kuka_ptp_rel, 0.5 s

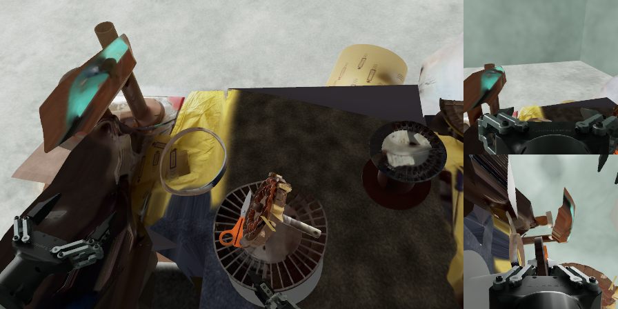R joints -155 -68 64 124 31 -41 83, 378 88 162, 74 68 -1, 12 -12 98, 16. L joints 122 -34 -110 -140 -90 34 -2, 421 326 373, 92 -26 -29, -27 -96 0, 104. Camera 159 -2 925, 53 17 -83, 9 -99 -14

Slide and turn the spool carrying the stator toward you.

R: PTP_REL {A1 5.79, A2 2.57, A3 -7.59, A4 0.18, A5 -12.61, A6 9.05, A7 -5.88}
R: GRIP(0.0)
